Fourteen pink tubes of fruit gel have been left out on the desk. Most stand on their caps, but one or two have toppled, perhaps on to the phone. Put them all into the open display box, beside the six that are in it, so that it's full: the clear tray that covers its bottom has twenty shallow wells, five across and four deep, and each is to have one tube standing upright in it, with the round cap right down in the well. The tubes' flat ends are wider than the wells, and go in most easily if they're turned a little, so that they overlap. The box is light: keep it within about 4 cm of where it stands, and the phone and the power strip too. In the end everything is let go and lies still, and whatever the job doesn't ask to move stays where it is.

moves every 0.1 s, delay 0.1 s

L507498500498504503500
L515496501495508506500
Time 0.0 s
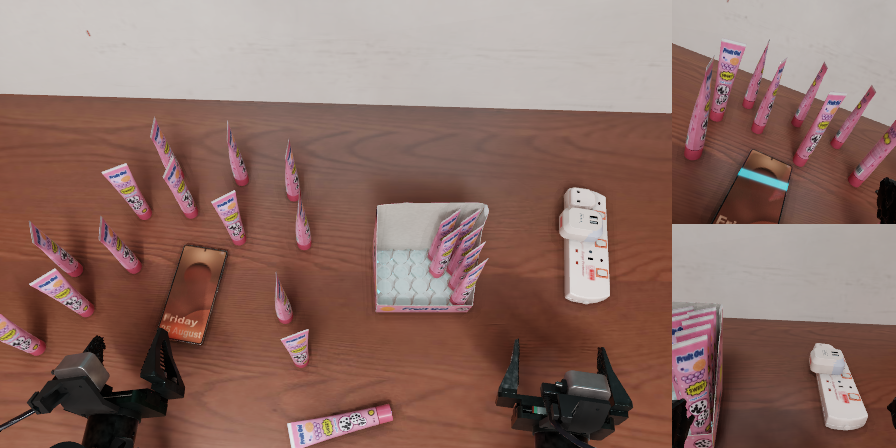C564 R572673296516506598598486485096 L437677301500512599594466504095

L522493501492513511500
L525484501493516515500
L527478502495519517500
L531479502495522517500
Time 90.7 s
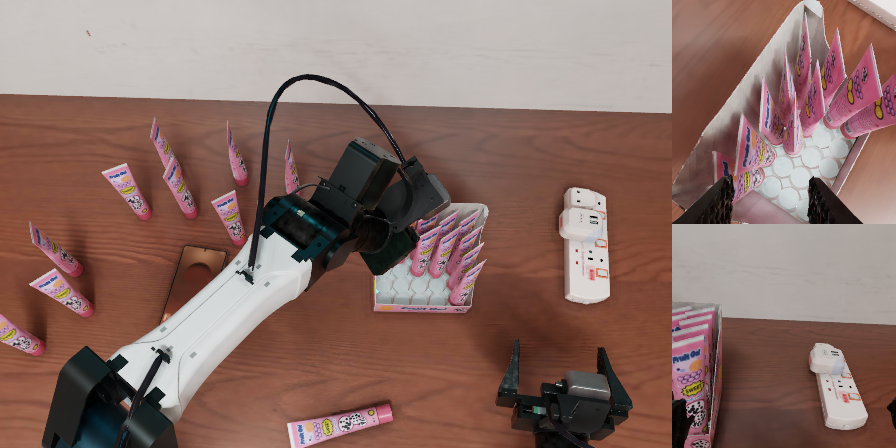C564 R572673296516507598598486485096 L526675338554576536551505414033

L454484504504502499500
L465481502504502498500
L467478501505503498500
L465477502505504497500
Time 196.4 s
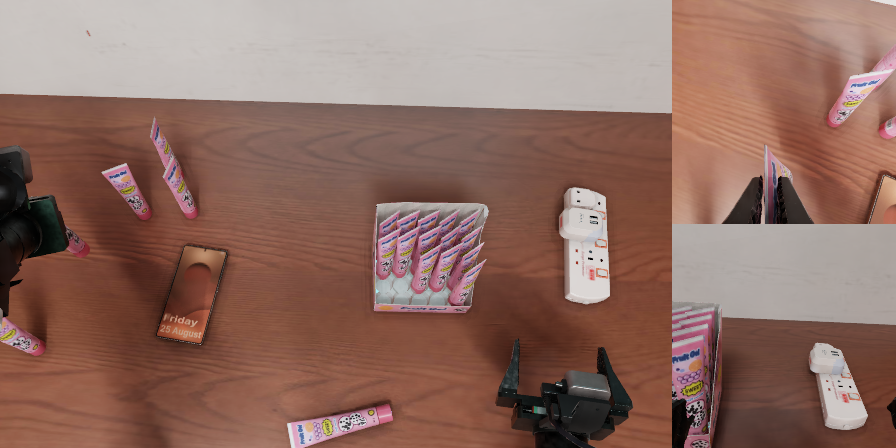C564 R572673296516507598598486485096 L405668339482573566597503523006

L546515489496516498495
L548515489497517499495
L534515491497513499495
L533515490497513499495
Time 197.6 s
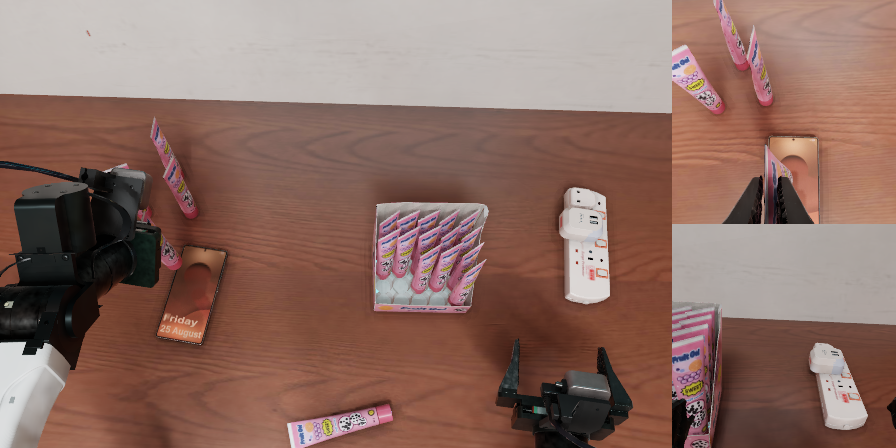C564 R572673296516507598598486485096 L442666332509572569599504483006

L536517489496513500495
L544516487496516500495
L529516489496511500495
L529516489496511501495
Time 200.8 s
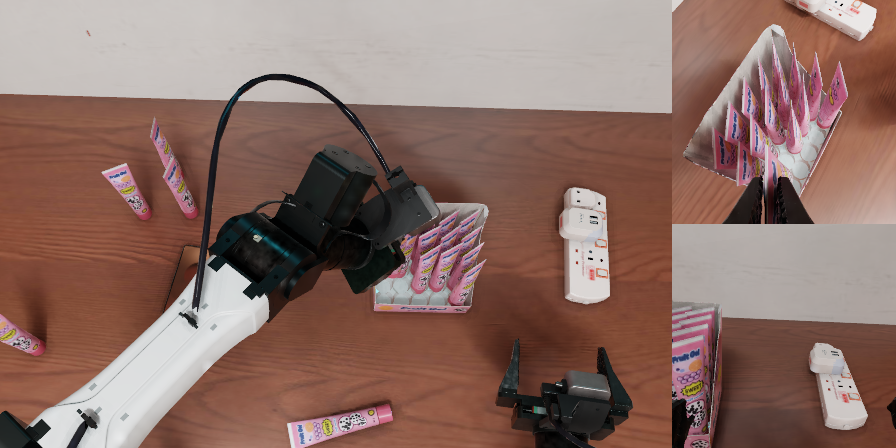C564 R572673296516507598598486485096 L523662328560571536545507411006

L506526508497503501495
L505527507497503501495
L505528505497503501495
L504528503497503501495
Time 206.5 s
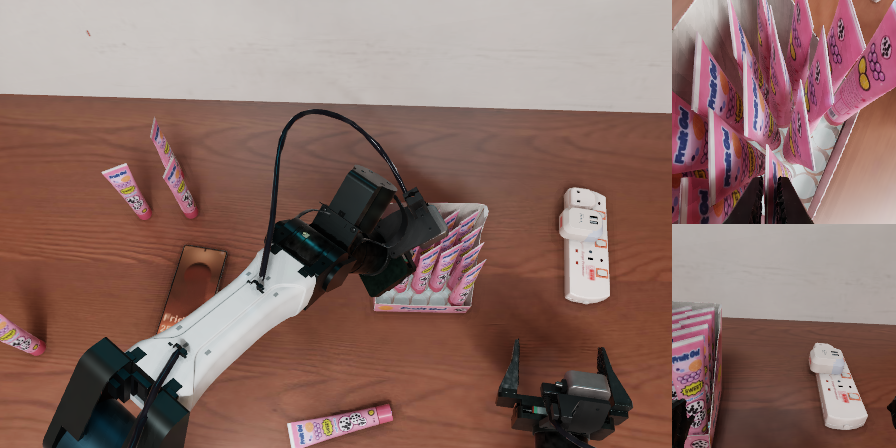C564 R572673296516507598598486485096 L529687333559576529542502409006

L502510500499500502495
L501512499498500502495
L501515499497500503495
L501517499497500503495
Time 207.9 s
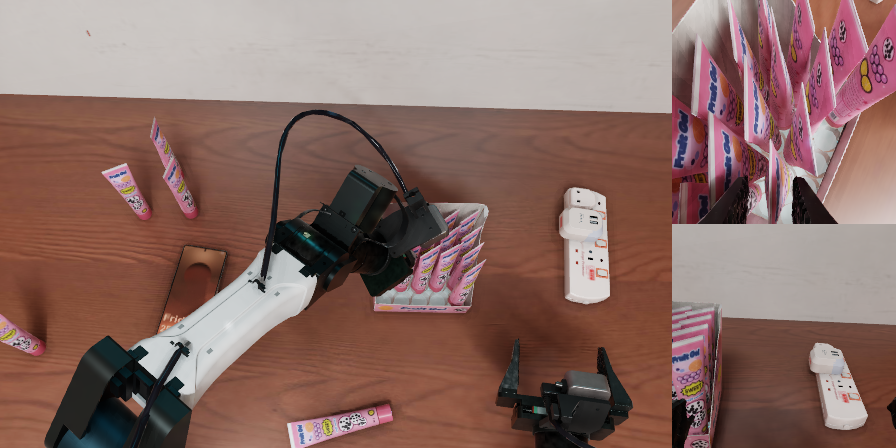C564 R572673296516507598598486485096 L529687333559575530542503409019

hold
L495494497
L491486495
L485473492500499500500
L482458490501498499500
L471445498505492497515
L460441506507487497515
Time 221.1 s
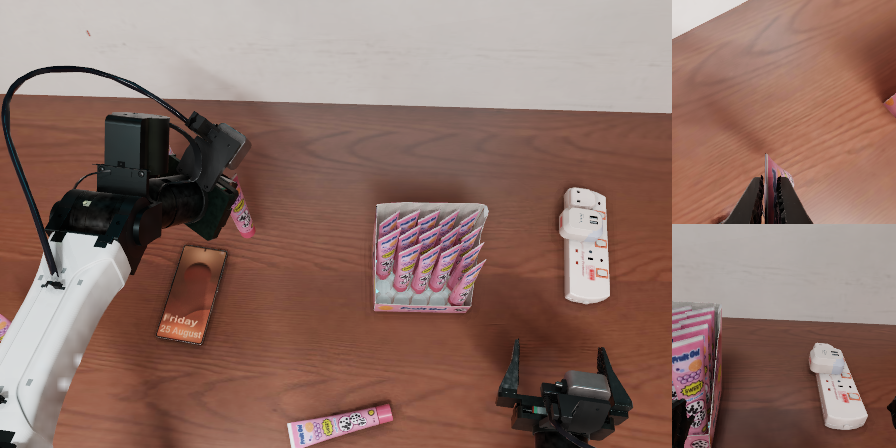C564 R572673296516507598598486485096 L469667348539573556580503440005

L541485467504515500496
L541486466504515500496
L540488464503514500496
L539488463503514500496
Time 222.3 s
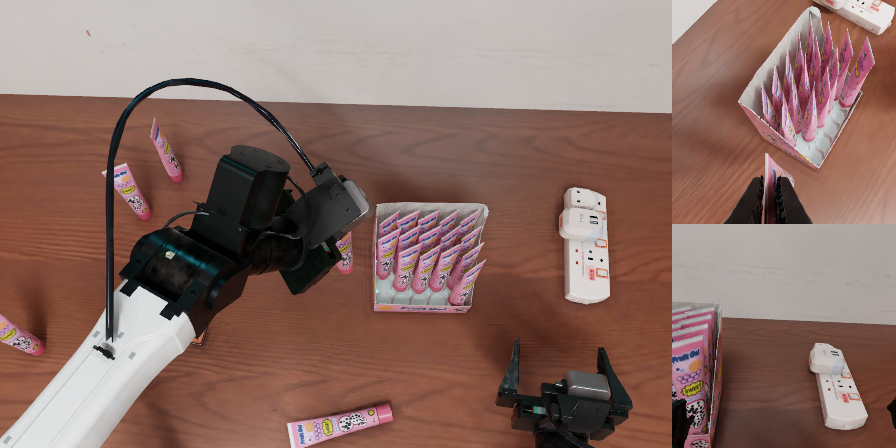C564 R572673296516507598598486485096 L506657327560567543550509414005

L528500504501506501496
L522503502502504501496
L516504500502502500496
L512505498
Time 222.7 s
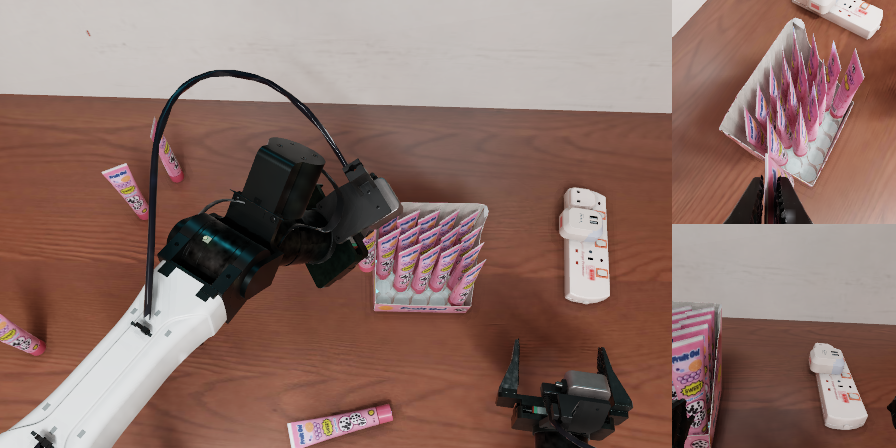C564 R572673296516507598598486485096 L513659329562568539546509412005

L509507497
L507511496
L506515495
L505518494
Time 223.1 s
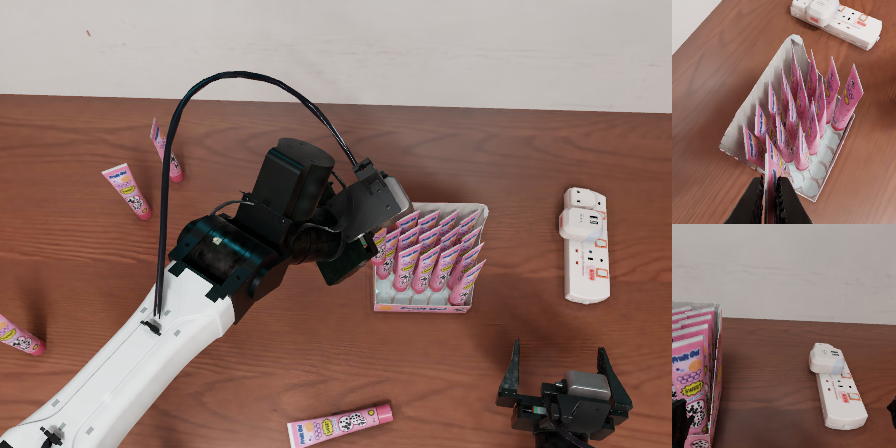C564 R572673296516507598598486485096 L516658330564565541545511411005

L505519493498500503496
L504519494498500503496
L503516494498500503496
L501513494
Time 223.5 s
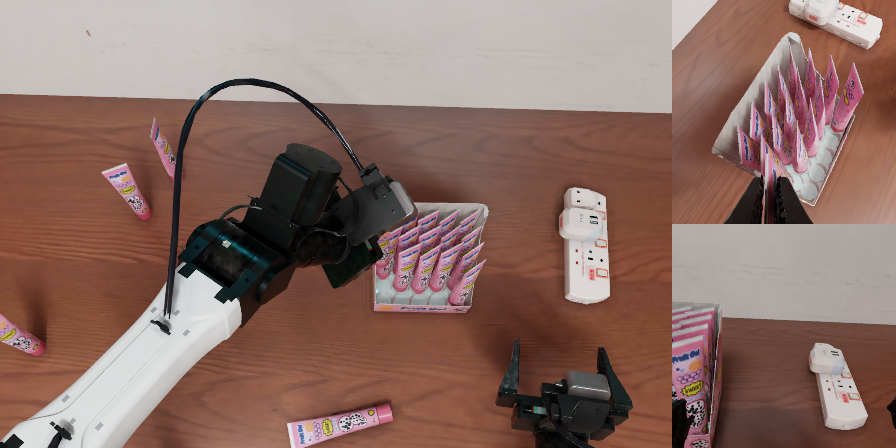C564 R572673296516507598598486485096 L518661330564566540545511411005

L501511494
L501511493
L501510493
L501510493
L501510493
L501510493
L501510493
L501507495
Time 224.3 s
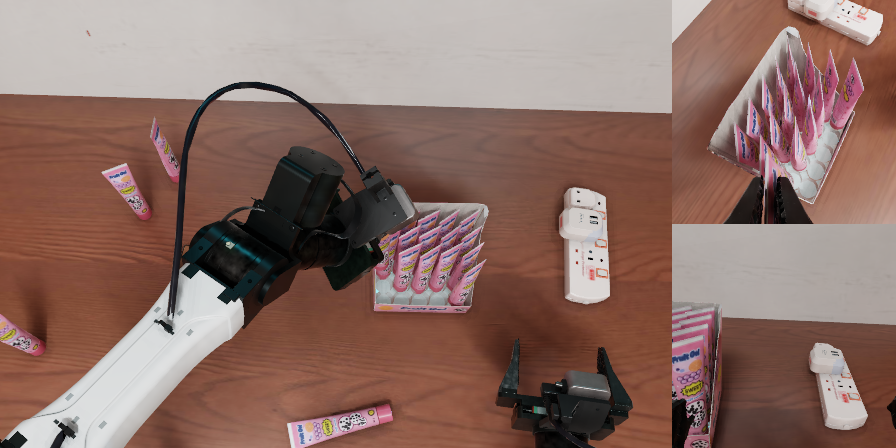C564 R572673296516507598598486485096 L518662329563567540545511411005

L500503497
hold
hold
hold
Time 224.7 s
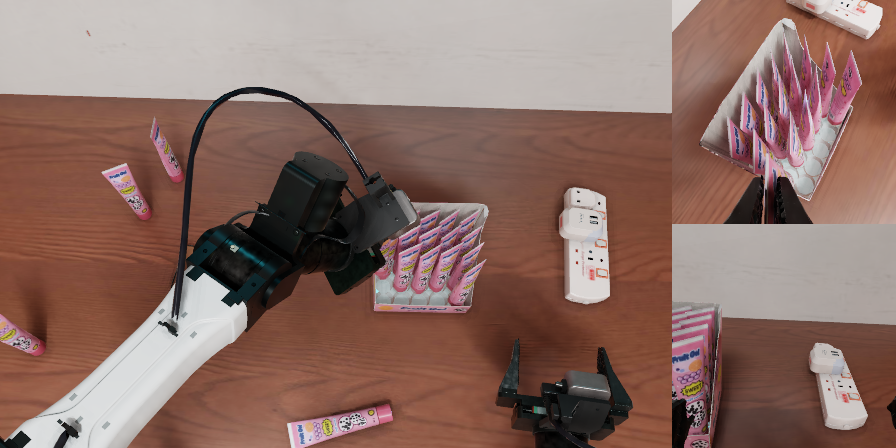C564 R572673296516507598598486485096 L518664329562568539545511411005

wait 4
L499498500
L501499500
L502500501
L504501501
L504502502
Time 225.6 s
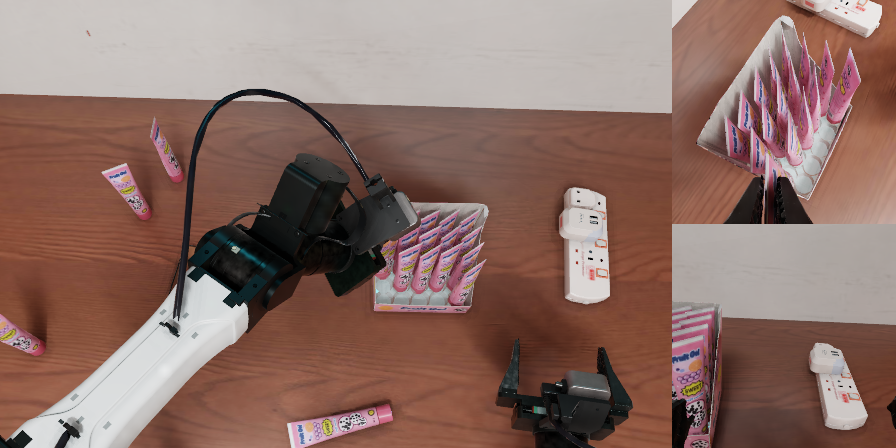C564 R572673296516507598598486485096 L518664328562568539545511411005

L505504502501501499496
L504505503
L504508502
L505508502
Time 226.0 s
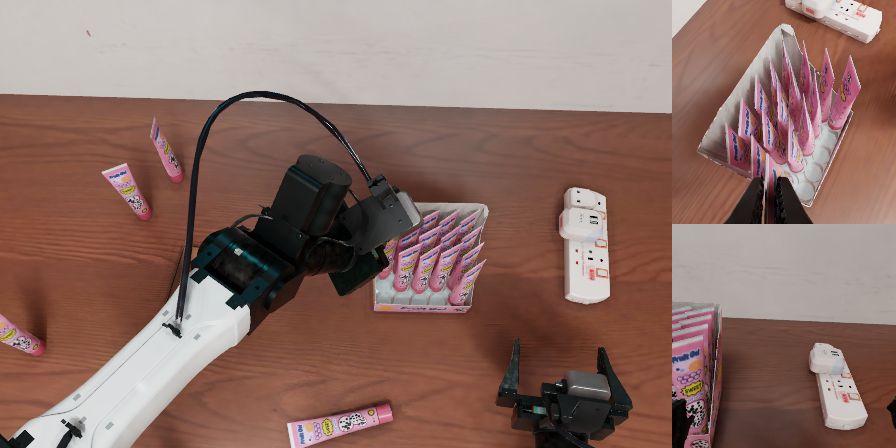C564 R572673296516507598598486485096 L519664329563566540545512411005

L505510502498501501496
L504512503497501502496
L503512503497501502496
L503510503
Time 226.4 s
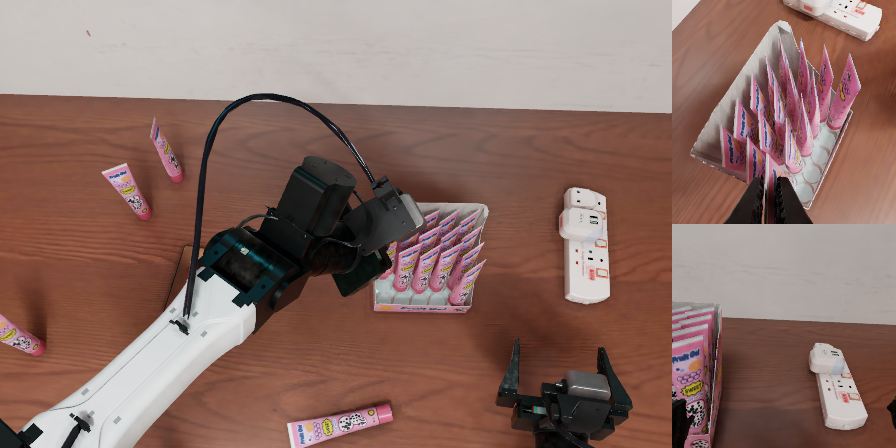C564 R572673296516507598598486485096 L520666329563567539544511411005

L503508503
L503509503498500501496
L503509503
L503510504
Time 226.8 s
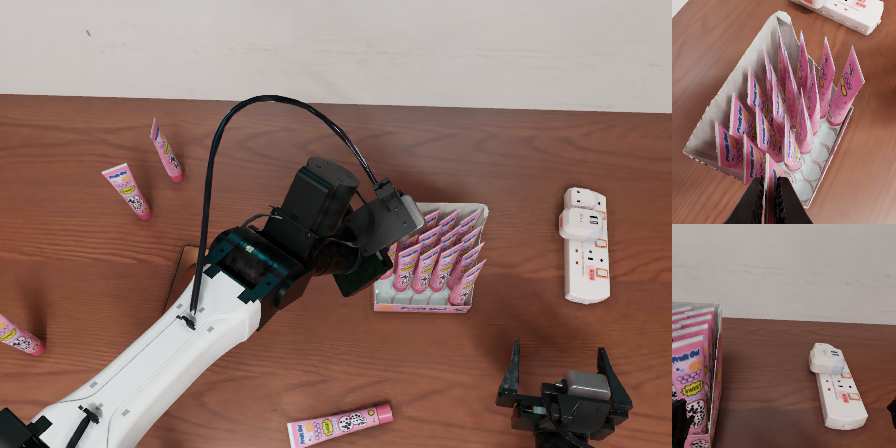C564 R572673295516507598598486485096 L520668329562569538544510411005

L503510504499500501496
L503511504
L503513504498500502496
L502515504497500502496
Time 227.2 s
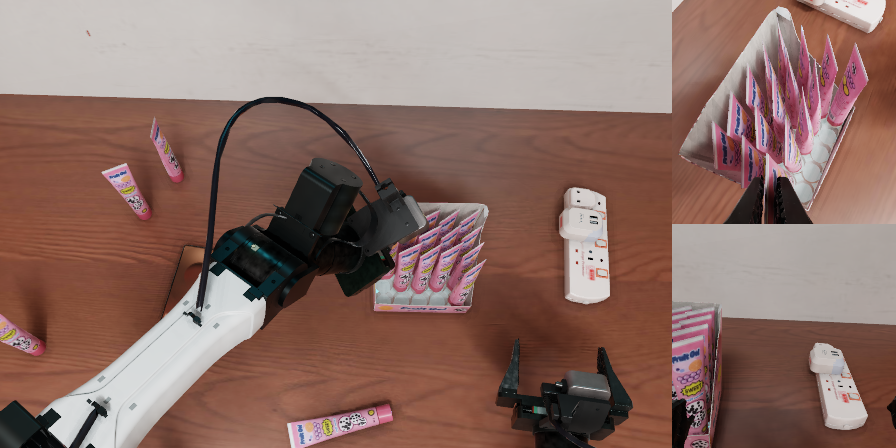C564 R572673295516507598598486485096 L521670330562569538544510411005

L502514504497500502496
L502512504
L502511504
L502510504498500501496
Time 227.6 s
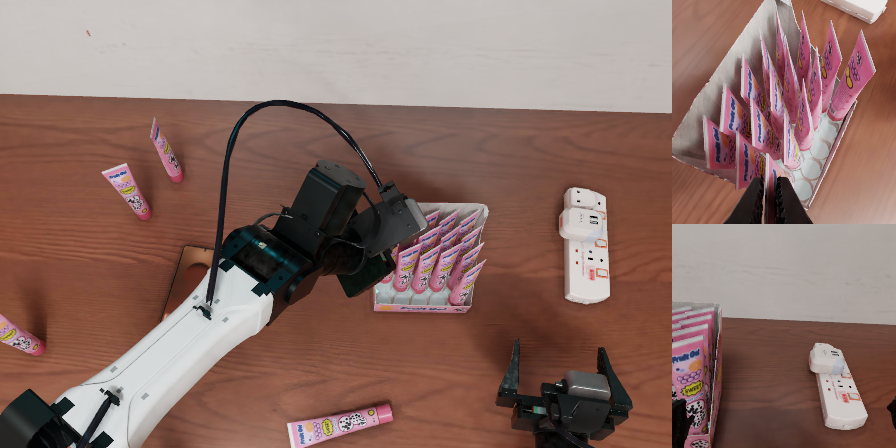C564 R572673295516507598598486485096 L521673330561571536544509410005

L502513503
L502514504497500502496
L502513504497500501496
L502512504
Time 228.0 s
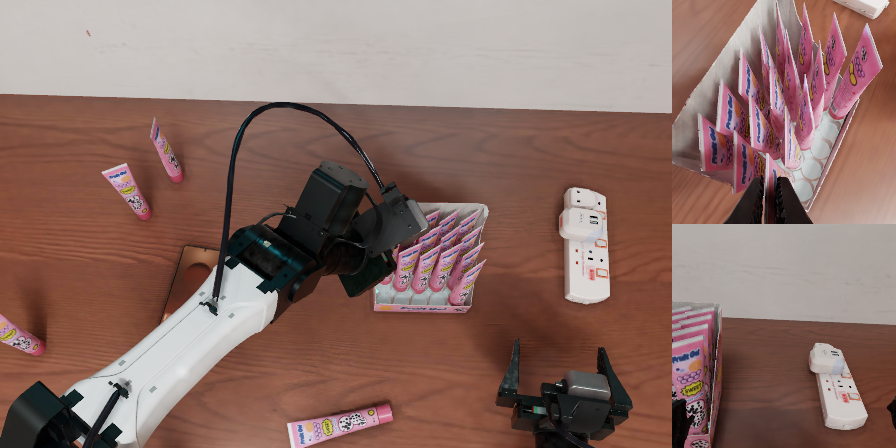C564 R572673295516507598598486485096 L522676331560572535544508410005

L502510505
L502510505499500501496
L502512505
L502513505
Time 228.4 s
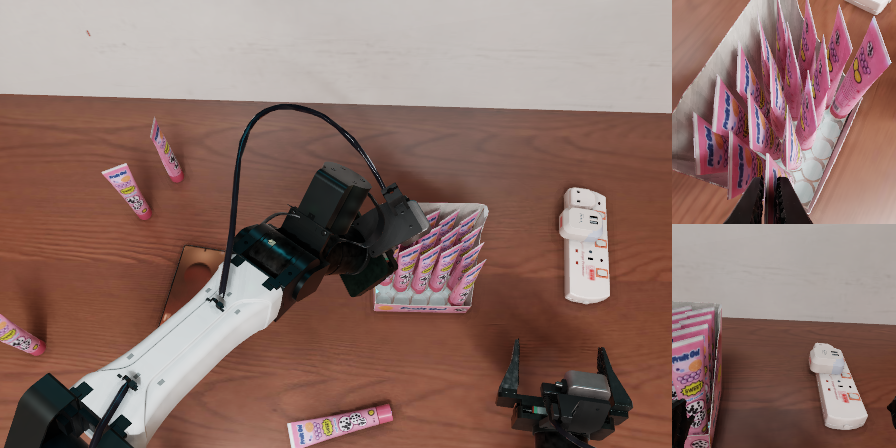C564 R572673295516507598598486485096 L522678331559572535544507410005

L502511506
L502511505499500501496
L501513504
L501514504498500501496
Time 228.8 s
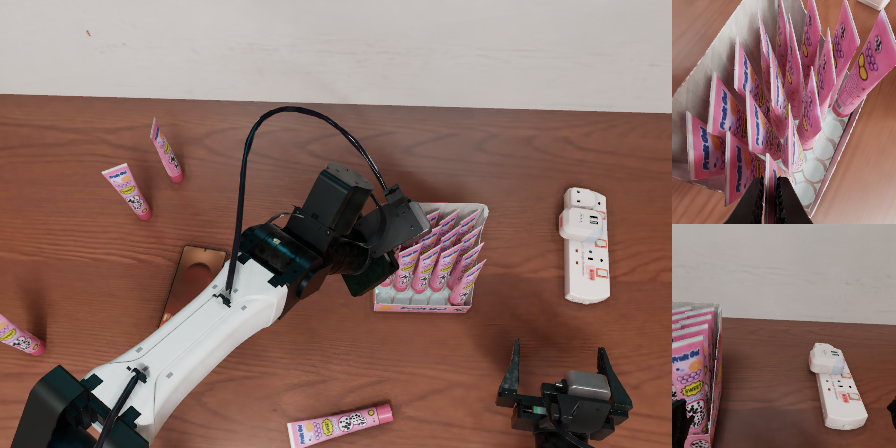C564 R572673295516507598598486485096 L523680332559573535544507410005

L501517504497500502496
L501520503496500502496
L501521503496500503496
L500500500500500500496
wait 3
L499500499
L498500498499500501496
L498500498
L498499498
L498499498
L498499498
L498500498
L498499498
L498502499
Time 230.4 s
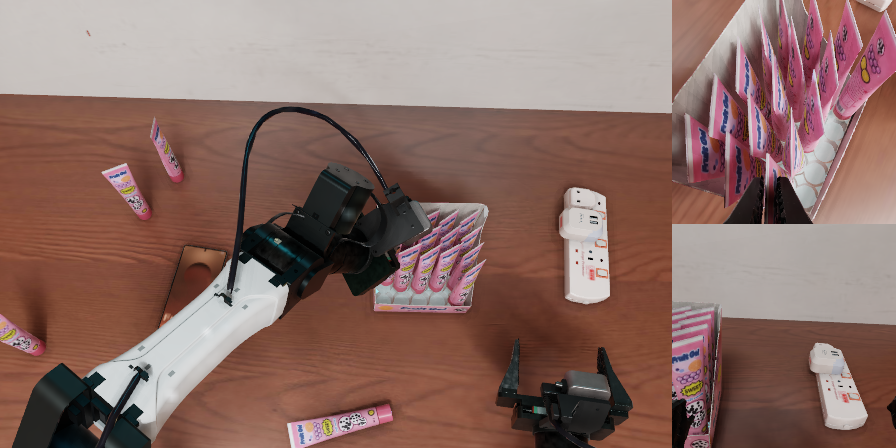C564 R572673295516507598598486485096 L523680332559573535544507410005

L499505500
L500505501499500501496
L500507502
L501509503
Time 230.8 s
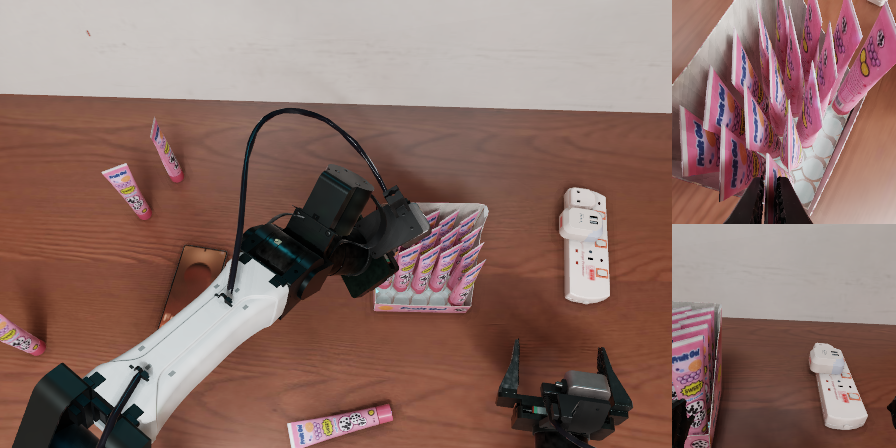C564 R572673295516507598598486485096 L523681332559574534544506410005

L502510503
L502513503498500501496
L502515503
L502515503
L502514503498500501496
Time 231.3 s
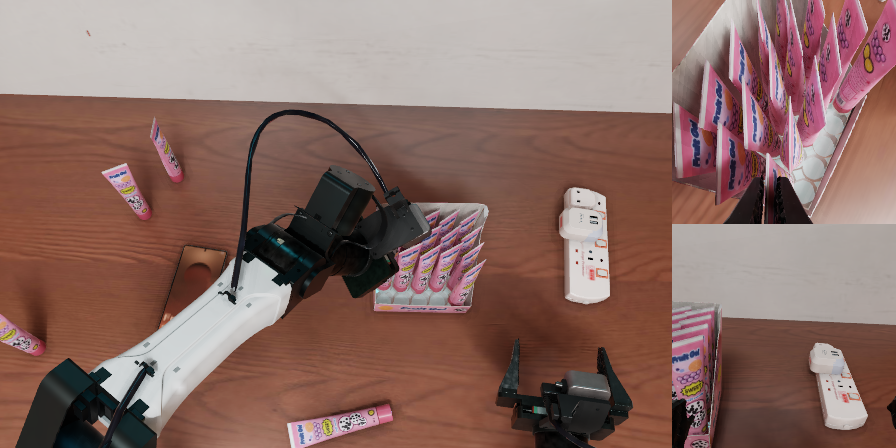C564 R572673295516507598598486485096 L523683332558574533544506410005

L502515503
L501514503
L501514502498500501496
L501515502497500502496
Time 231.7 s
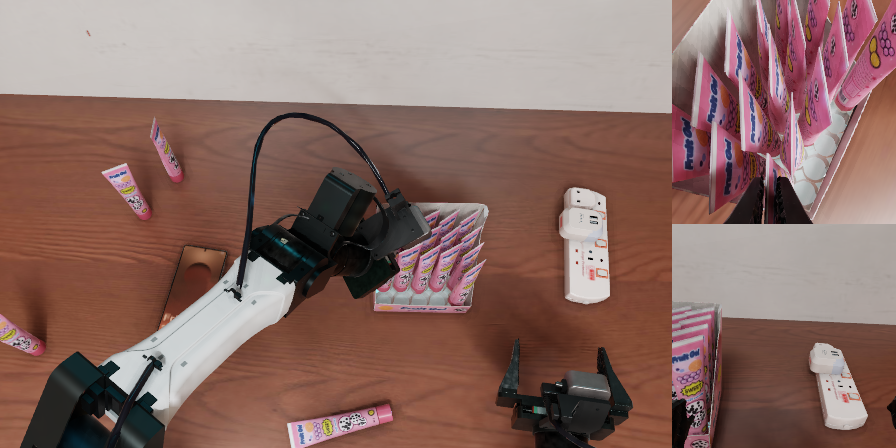C564 R572673295516507598598486485096 L523685333558575533544505410005

L501515502497500502496
L501515502497500502496
L501516502497500502496
L501517502497500502496
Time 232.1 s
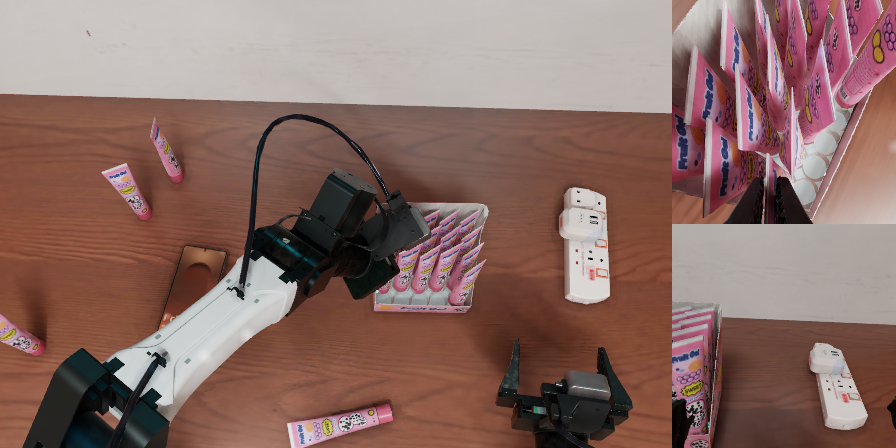C564 R572673295516507598598486485096 L523687333557576532544505410005

L501520502496500502496
L501523502496500503496
L501523502496500503496
L501523502496500503496
L501523502496500503496
L500523502496500503496
L500523502496500503496
L500523501496500503496
L500523502496500503496
L500523501496500503496
L500523501496500503496
L500512501498500502496
L500501500500500500496
hold
hold
L500502500500500501516
L500502500500500501516
L500502500500500500511
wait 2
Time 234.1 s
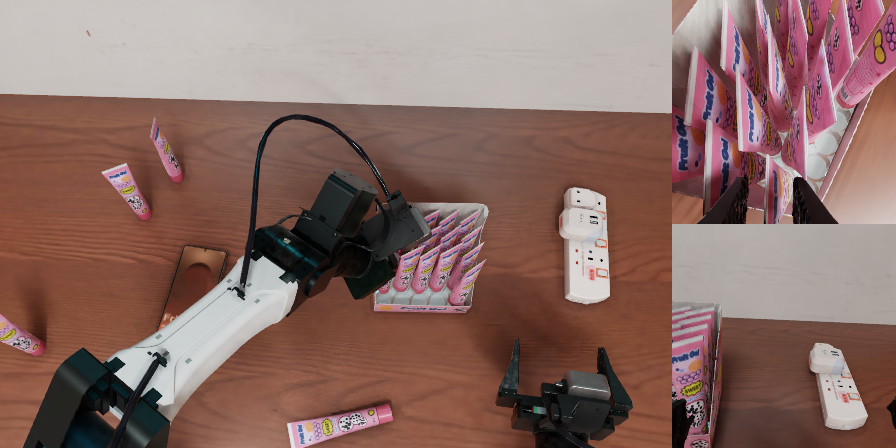C564 R572673295516507598598486485096 L523687333557576532544505410019

hold
L496492498
L491484496
L486471493500499500500
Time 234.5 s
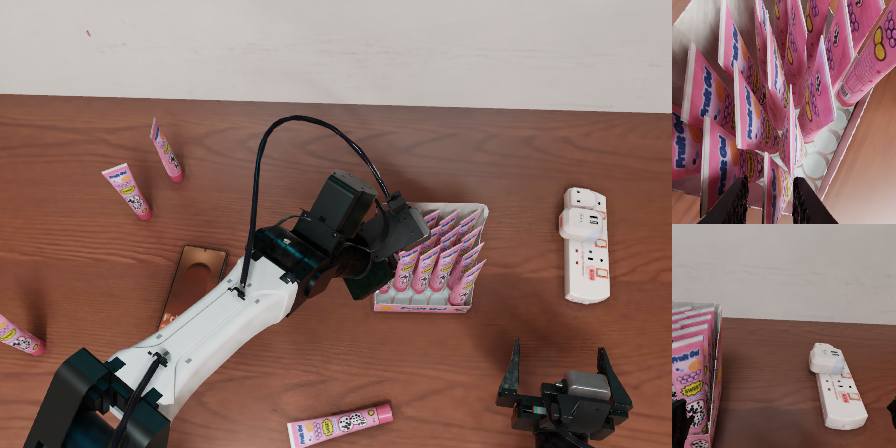C564 R572673295516507598598486485096 L523687332556576532544505410019

L483455492
L471447493505496498518
L461444496507493498518
L453457497507492499509
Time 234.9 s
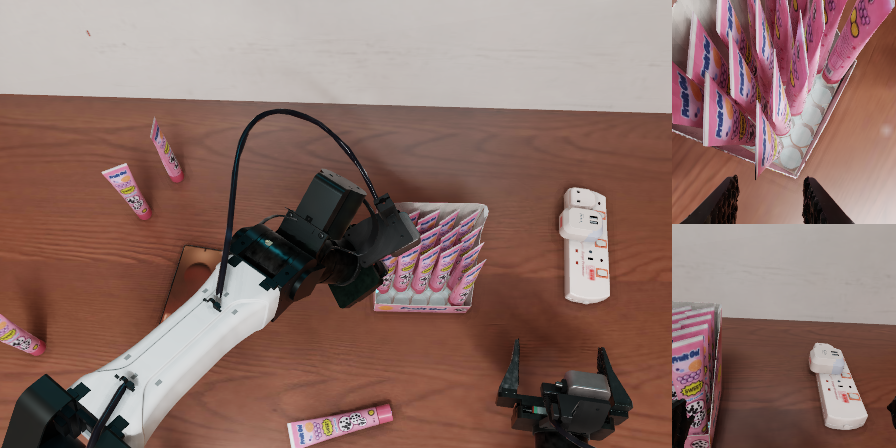C564 R572673295516507598598486485096 L516680327554578530546503411033

L451478494505493500500
L450495493503493502500
L463500495501496502500
L465495495503497502500
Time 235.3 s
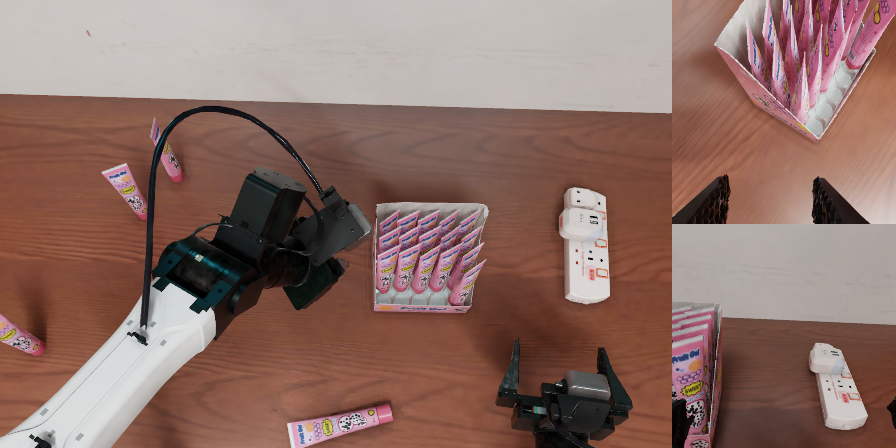C564 R572673295516507598598486485096 L501672326552577538554506416037

L462494494503497502500
L454494491503496502500
L466493494503497501500
L468494492502498500500
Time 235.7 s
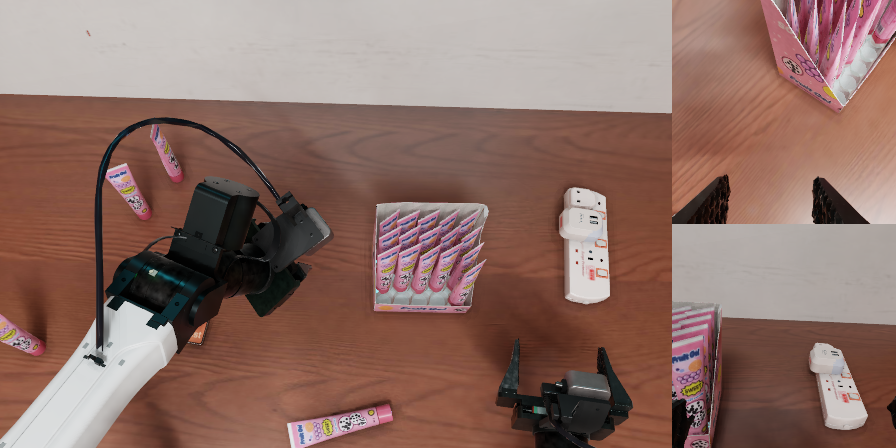C564 R572673295516507598598486485096 L489672325547577543559509420037

L465496491502498500500
L457496489502497501500
L469494491
L470494491502500500500
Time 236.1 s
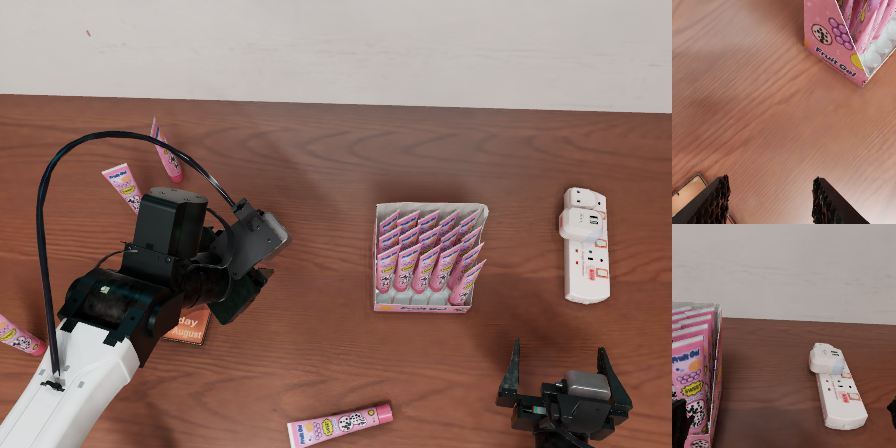C564 R572673295516507598598486485096 L476672323543577547564511424037

L467496490502499500500
L459496488502498500500
L471495491
L472495491503500500500
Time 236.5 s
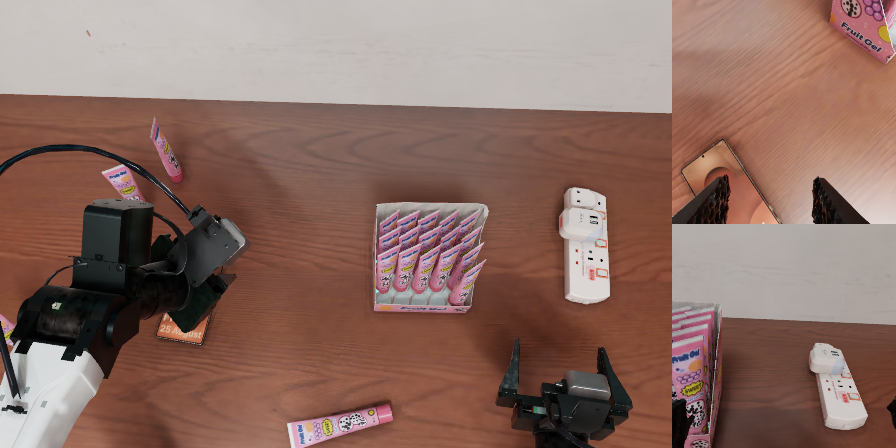C564 R572673295516507598598486485096 L464672321539577550568512427037

L469497489502500500500
L461497488502498500500
L473495491
L474495491503501500500
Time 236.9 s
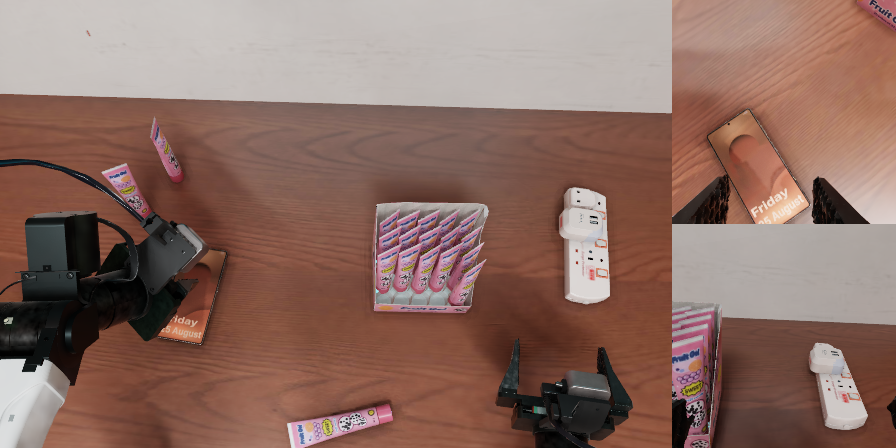C564 R572673295516507598598486485096 L452672319536577552572513432037

L470496489503500500500
L462496489503498500500
L474495491503501500500
L474495491504501500500
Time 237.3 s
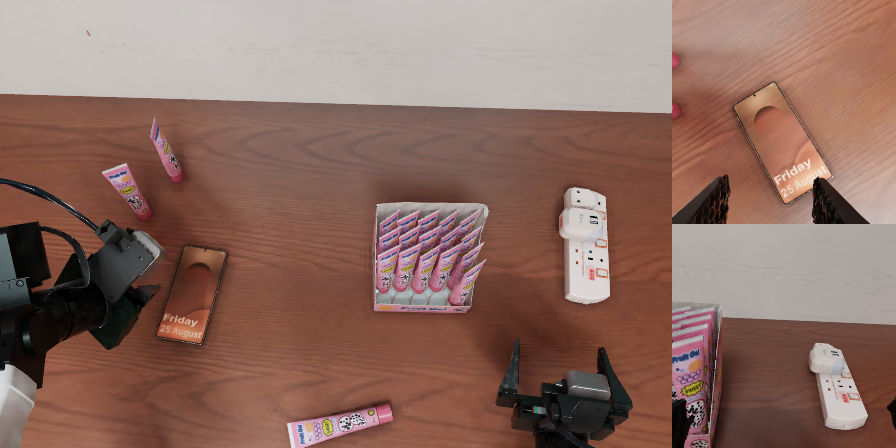C564 R572673295516507598598486485096 L440672317532577555575515436037

L470495491504501500500
L463495490504499501500
L474494494504501500500
L474493496504501500500
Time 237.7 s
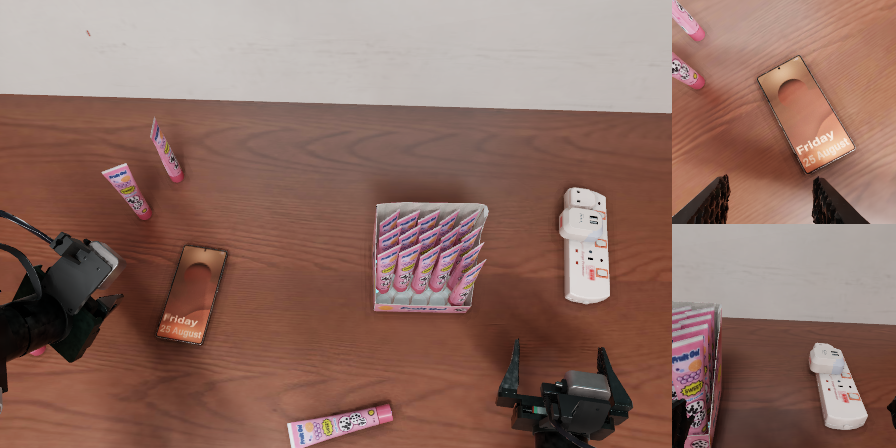C564 R572673295516507598598486485096 L428672314528577557578516440037

L468493496504500500500
L460490496505499501500
L470488500506501502500
L470487500506501502500
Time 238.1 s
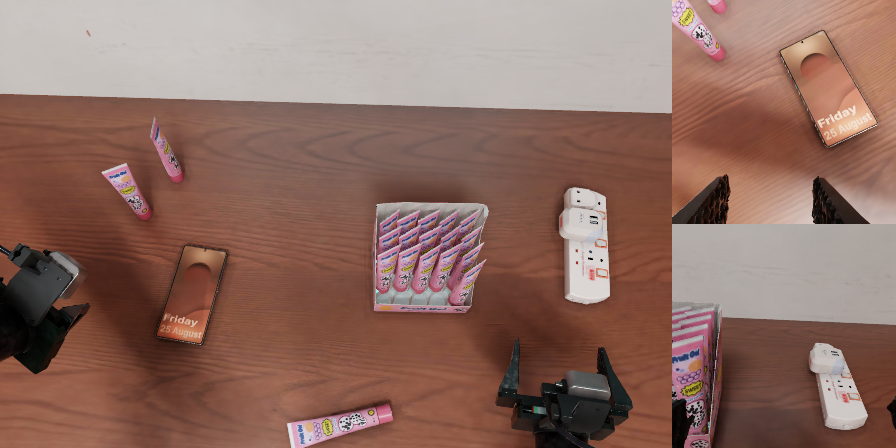C564 R572673295516507598598486485096 L417674311525578558581516444037

L467487498506500502500
L458488496506498502500
L469489498505500501500
L469489499505500502500
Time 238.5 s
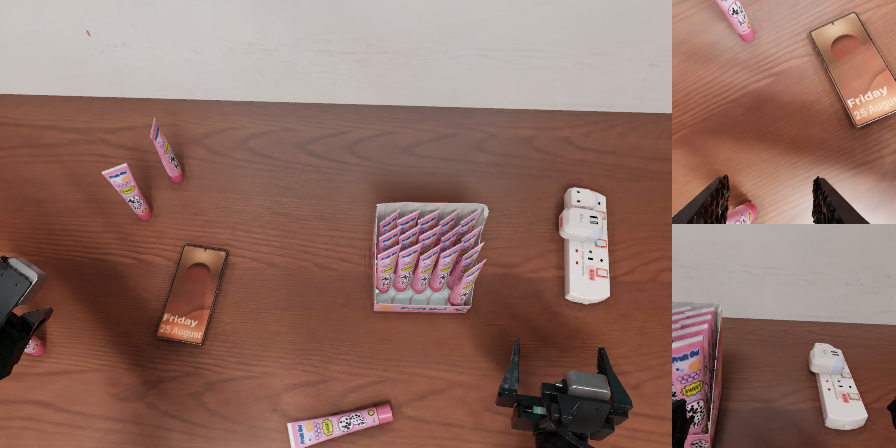C564 R572673295516507598598486485096 L406673309521577560584517448037

L465489498506500502500
L460489497506498502500
L471490498505500501500
L479496501504501499500
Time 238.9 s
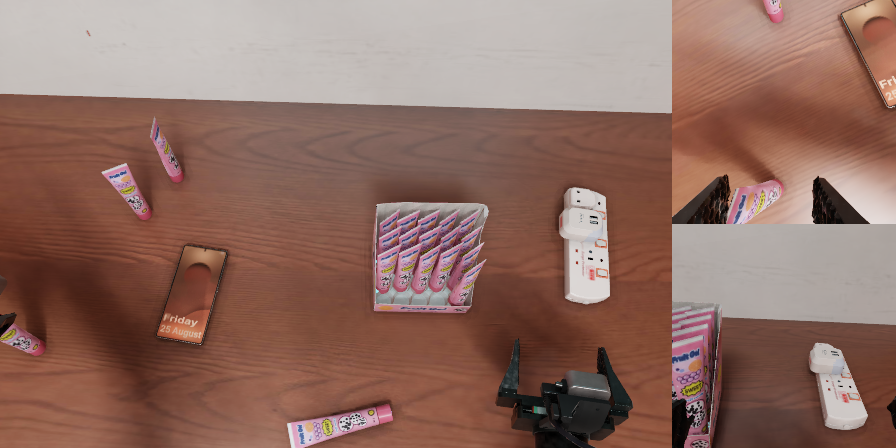C564 R572673295516507598598486485096 L395673307518577562585519452037

L483501503503501498500
L484504502502500496500
L485503502502500497500
L487497503503500498500
